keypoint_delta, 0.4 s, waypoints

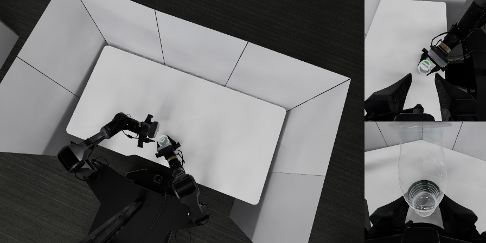R -106 1391 138, -40 47 79, 89 -1 46, 59. L -142 1230 151, 50 85 -17, -29 -2 -96, 52. Camera 1446, 0 98 18, 100 0 0

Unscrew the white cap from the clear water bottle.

R501503498509497506486499495 L503498499504499503502499494
